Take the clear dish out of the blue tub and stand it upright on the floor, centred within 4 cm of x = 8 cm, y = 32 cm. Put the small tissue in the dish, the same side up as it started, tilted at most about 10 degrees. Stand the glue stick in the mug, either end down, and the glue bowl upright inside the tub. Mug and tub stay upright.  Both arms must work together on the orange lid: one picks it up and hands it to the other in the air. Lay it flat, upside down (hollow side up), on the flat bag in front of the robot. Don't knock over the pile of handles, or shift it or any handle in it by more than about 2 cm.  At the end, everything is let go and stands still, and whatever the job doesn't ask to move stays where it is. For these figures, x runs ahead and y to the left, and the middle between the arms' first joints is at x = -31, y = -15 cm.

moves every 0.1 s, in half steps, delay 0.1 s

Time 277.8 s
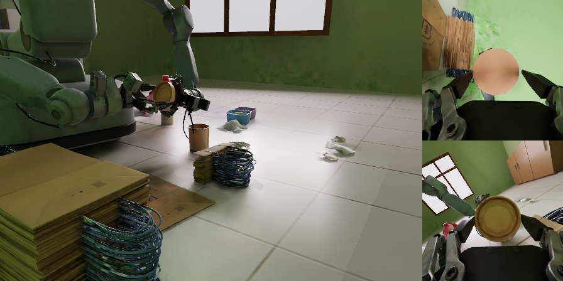C517 R469539507574503567560542432092e329502475 L465536501473477406531406514100e465477614

R468512451484496509490 L515512527
R476530451475494515490 L513512526
R486534453471492516490 L513510523
R489542456468492519490 L512510522
R492544456468492519490 L509508519
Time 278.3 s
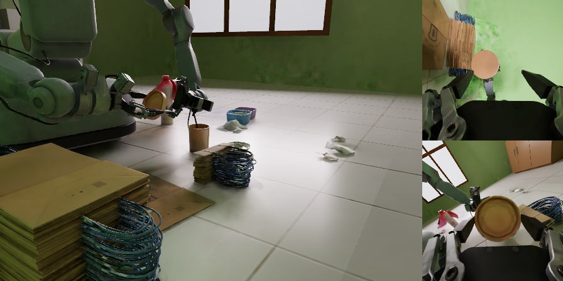C517 R463549493569528567558535426092e325498464 L469538508473477406531406514100e465477614

R490544457470490517490 L508508517
R489546456468490519490 L505506509
R490546454470492520490 L501504501
R490544457470492520490 Le510496493
R489546456468492519490 Le510496493
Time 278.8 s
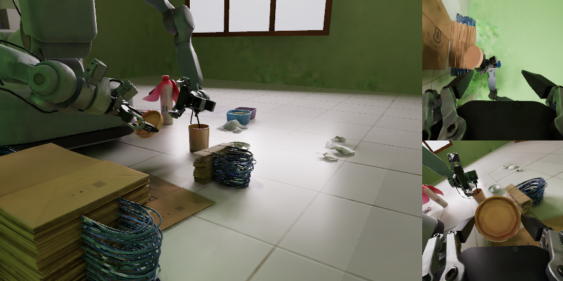C517 R460562481556558559558524422092e329493454 L470539510474477406531406514100e466477614

R489546456468490519490
R489546456468490519490
R490546454468492519490
R490548457470492520490
R490548460470492520490
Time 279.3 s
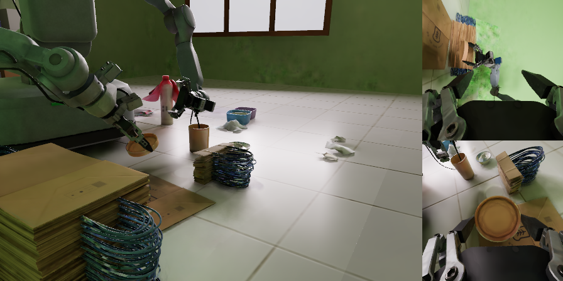C517 R456576468540582542561511421092e336489447 L470539510473477406531406514100e466476613

R492548459471492519490
R491548467475492518490
R492548471478494515490
R494546479484496509490
R493546484488496508490
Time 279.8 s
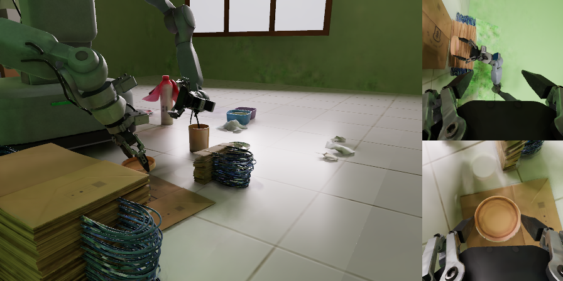C517 R454588459526593525564502423092e345487445 L470539510473477406531406514100e467476613

R495542488493498507490
R497538494496498504490
R497524497 Le509494495
R497520500 Le510494493
R500522500499500501490
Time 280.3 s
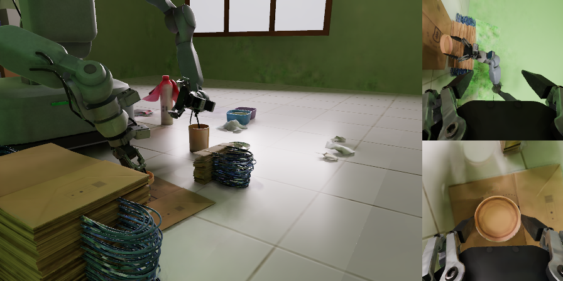C517 R454596456523595521565501424092e349488447 L470539510473477406531406514100e467476612

R499520501
R498516504
R498516504
R498518504
R497512506
